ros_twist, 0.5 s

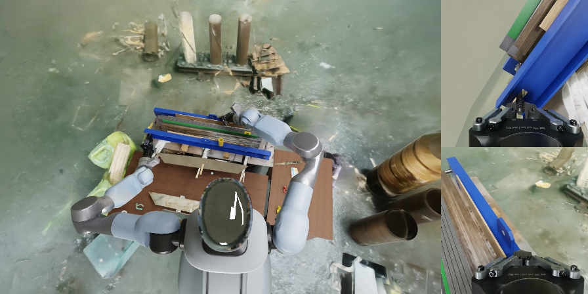R 715 53 625, 47 56 -68, 77 -64 0, 0. L 598 473 592, 97 12 -19, -11 -51 -85, 14. Camera -101 0 1794, 46 3 -88, 4 -100 -2

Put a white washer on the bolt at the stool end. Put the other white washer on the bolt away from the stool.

right_twist: {linear: {x: -0.048, y: -0.049, z: 0.124}, angular: {x: -0.18, y: 0.05, z: -0.19}}
right_gripper: {position: 0.048}
left_twist: {linear: {x: -0.019, y: 0.005, z: 0.001}, angular: {x: -0.01, y: 0.01, z: -0.01}}
left_gripper: {position: 0.029}
